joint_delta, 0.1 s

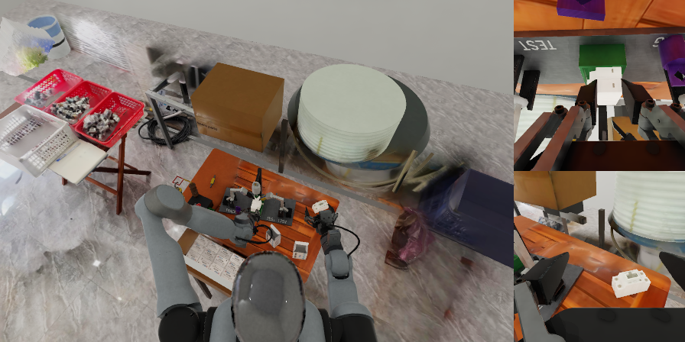R joints -76 80 33 115 7 -24 -9, 542 -217 144, 95 14 -26, 15 -99 1, 98. L joints 141 70 -68 -105 48 19 41, 560 65 62, 70 -13 -71, 19 98 1, 29. Camera -110 4 1338, 57 3 -82, 3 -100 -2

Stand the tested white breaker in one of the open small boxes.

L483496497485494494503471
